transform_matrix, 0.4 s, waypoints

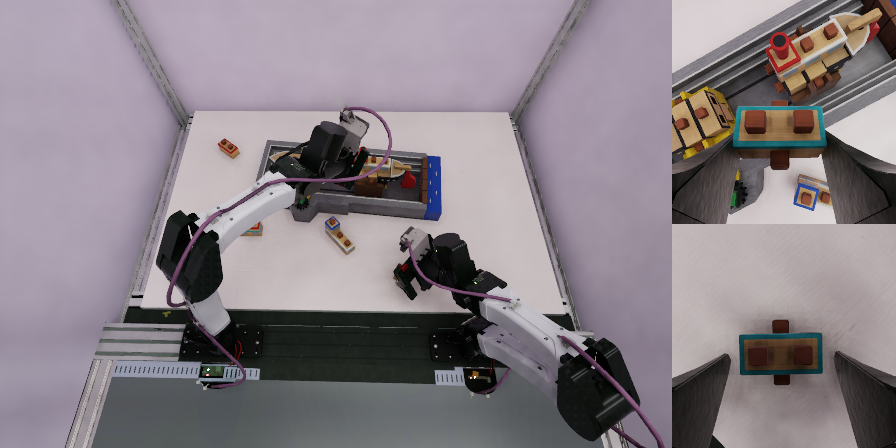R 186 -163 33, 50 56 -66, 75 -66 0, 86. L 400 8 204, 73 -41 -55, -55 -83 -11, 63. Camera -168 6 935, 48 2 -88, 2 -100 -2
right matrix: 0.437 0.749 0.498 0.186 0.496 -0.663 0.561 -0.163 0.750 0.002 -0.661 0.033; gripper: 0.086
left matrix: 0.409 -0.545 0.731 0.400 -0.378 -0.831 -0.408 0.008 0.830 -0.109 -0.546 0.204; gripper: 0.063

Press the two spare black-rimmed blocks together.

right matrix: 0.435 0.743 0.509 0.191 0.484 -0.669 0.564 -0.158 0.760 0.001 -0.650 0.022; gripper: 0.087
left matrix: 0.409 -0.546 0.731 0.400 -0.379 -0.831 -0.408 0.008 0.830 -0.110 -0.547 0.204; gripper: 0.022
